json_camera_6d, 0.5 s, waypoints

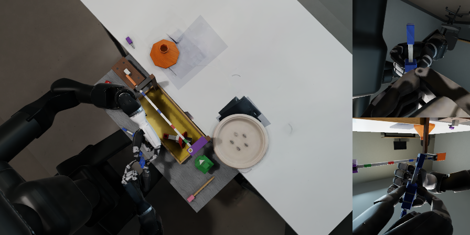R -121 147 935, 33 -94 10, -94 -33 3, 16, tips -11 88 177, -15 127 187, -23 87 125, -40 84 125, -57 84 116. L -114 149 909, -30 95 -12, 91 32 24, 16, tips 21 100 168, 22 143 173, 26 104 118, 46 107 114, 62 108 107. Camera 1102, 0 -10 -100
{"right": {"position": [-0.121, 0.147, 0.935], "rotation": [-0.004, 0.108, 0.994, -0.945, -0.327, 0.031], "gripper": 0.016, "thumb": [-0.011, 0.088, 0.177], "index": [-0.015, 0.127, 0.187], "middle": [-0.023, 0.087, 0.125], "ring": [-0.040, 0.084, 0.125], "little": [-0.057, 0.084, 0.116]}, "left": {"position": [-0.114, 0.149, 0.909], "rotation": [-0.268, 0.036, 0.963, 0.915, 0.323, 0.243], "gripper": 0.016, "thumb": [0.021, 0.100, 0.168], "index": [0.022, 0.143, 0.173], "middle": [0.026, 0.104, 0.118], "ring": [0.046, 0.107, 0.114], "little": [0.062, 0.108, 0.107]}}

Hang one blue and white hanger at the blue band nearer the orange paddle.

{"right": {"position": [-0.119, 0.147, 0.935], "rotation": [-0.002, 0.108, 0.994, -0.943, -0.331, 0.034], "gripper": 0.000, "thumb": [-0.011, 0.088, 0.177], "index": [-0.015, 0.127, 0.187], "middle": [-0.023, 0.087, 0.125], "ring": [-0.040, 0.084, 0.125], "little": [-0.057, 0.084, 0.116]}, "left": {"position": [-0.114, 0.149, 0.909], "rotation": [-0.269, 0.035, 0.963, 0.914, 0.323, 0.244], "gripper": 0.034, "thumb": [0.021, 0.096, 0.169], "index": [0.022, 0.148, 0.174], "middle": [0.026, 0.104, 0.118], "ring": [0.046, 0.107, 0.114], "little": [0.062, 0.108, 0.107]}}
